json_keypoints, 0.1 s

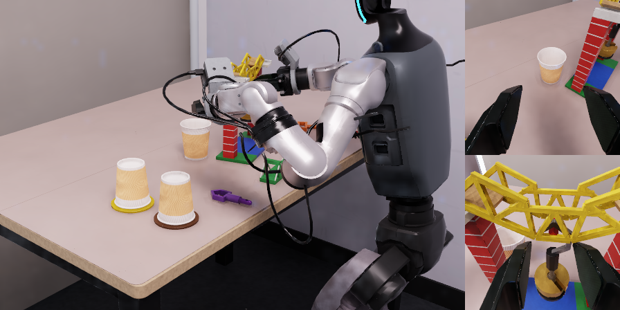R 339 -27 160, 91 36 -19, 37 -93 0, 39. L 286 196 170, 75 -56 -34, -60 -80 0, 58. Camera -489 1169 564, 55 -75 -37, -80 -60 1
{"right": {"points": [228.9, -69.8, 182.2, 327.9, 0.7, 159.7, 349.3, -54.1, 159.5]}, "left": {"points": [195.0, 263.6, 210.9, 262.3, 164.7, 170.4, 308.9, 227.5, 170.1]}}

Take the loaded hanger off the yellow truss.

{"right": {"points": [216.7, -74.7, 187.6, 315.3, -3.6, 164.4, 337.1, -59.4, 163.7]}, "left": {"points": [194.9, 263.3, 211.0, 262.0, 164.3, 170.4, 309.0, 227.6, 170.1]}}
